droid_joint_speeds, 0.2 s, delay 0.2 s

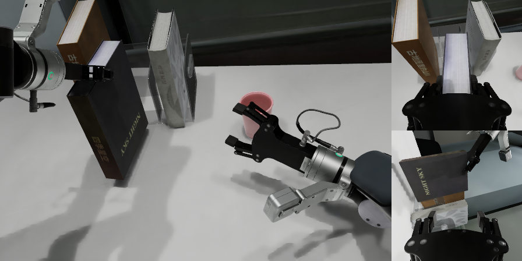R joints 43 42 -79 -54 -47 -49 -60, 494 -142 147, 40 89 20, 9 -26 96, 67. L joints -56 35 58 -110 -111 37 79, 538 100 237, 74 -8 -67, -11 -99 0, 39. Camera -12 -214 675, 67 19 -71, 12 -98 -15

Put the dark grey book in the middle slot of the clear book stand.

[0.00, 0.00, 0.00, 0.00, 0.00, 0.00, 0.00, 0.01, -0.32, -0.32, 0.21, 0.76, 0.12, -0.08, -0.24, 1.00]
